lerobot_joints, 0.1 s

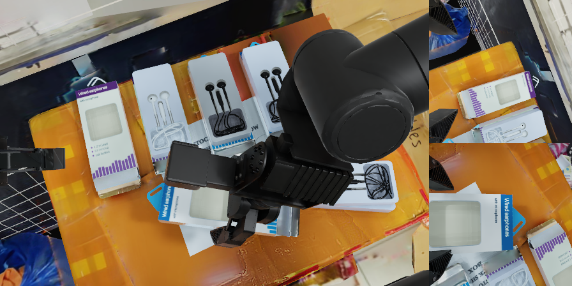R joints 62 -148 -63 -130 -131 40 -32, 290 7 75, 11 29 -95, 92 -39 -1, 80. L joints -118 73 -103 -118 160 59 68, 400 256 187, 33 -8 -94, -26 -97 -1, 99. Camera 164 54 698, 34 -10 -94, -28 -96 0
{"right_j1.pos": 62.2, "right_j2.pos": -148.5, "right_j3.pos": -62.9, "right_j4.pos": -130.3, "right_j5.pos": -130.6, "right_j6.pos": 40.1, "right_j7.pos": -31.7, "right_grip.pos": 74, "left_j1.pos": -117.5, "left_j2.pos": 72.9, "left_j3.pos": -103.0, "left_j4.pos": -118.0, "left_j5.pos": 160.4, "left_j6.pos": 58.6, "left_j7.pos": 67.5, "left_grip.pos": 92}

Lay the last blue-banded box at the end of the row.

{"right_j1.pos": 60.3, "right_j2.pos": -144.6, "right_j3.pos": -61.6, "right_j4.pos": -130.0, "right_j5.pos": -133.1, "right_j6.pos": 40.7, "right_j7.pos": -33.1, "right_grip.pos": 37, "left_j1.pos": -117.5, "left_j2.pos": 72.9, "left_j3.pos": -103.0, "left_j4.pos": -118.0, "left_j5.pos": 160.4, "left_j6.pos": 58.6, "left_j7.pos": 67.5, "left_grip.pos": 92}
